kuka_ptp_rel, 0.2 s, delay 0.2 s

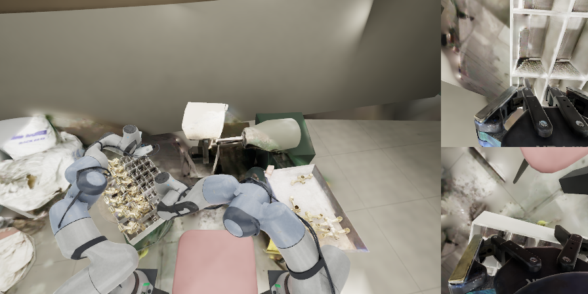R joints 46 55 15 -83 -12 135 4, 370 249 544, -7 3 -100, -86 51 8, 88. L joints -140 -75 134 -64 71 127 -63, 781 563 544, 18 22 -96, -71 70 2, 24. Camera -77 -28 1672, 64 0 -77, 1 -100 1

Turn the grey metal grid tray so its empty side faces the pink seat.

R: PTP_REL {A1 0.47, A2 -0.12, A3 -0.17, A4 -0.19, A5 0.00, A6 0.30, A7 1.00}
L: PTP_REL {A1 -0.11, A2 0.05, A3 -0.13, A4 -0.28, A5 0.10, A6 0.18, A7 0.46}
L: GRIP(23.3)
